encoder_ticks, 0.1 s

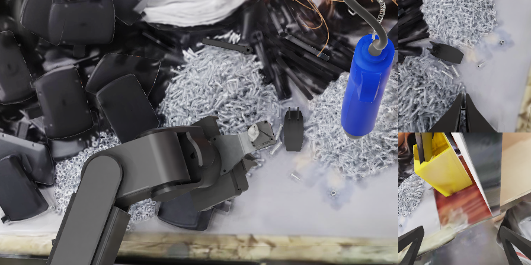R joints -8 -7 -10 -114 -8 -17 70, 441 -238 65, 77 -1 -63, -33 -86 -39, 99. L joints 52 -16 -37 54 40 -54 -58, 573 71 39, 21 -54 -82, -95 -31 -4, 5. Camera 306 11 1139, 27 11 -96, 3 -99 -10
1961,1966,1939,747,1961,1857,2844,99,2635,1864,1622,2660,2500,1437,1383,5

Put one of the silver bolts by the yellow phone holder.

1965,1967,1938,748,1958,1858,2839,99,2637,1864,1625,2666,2495,1432,1393,0
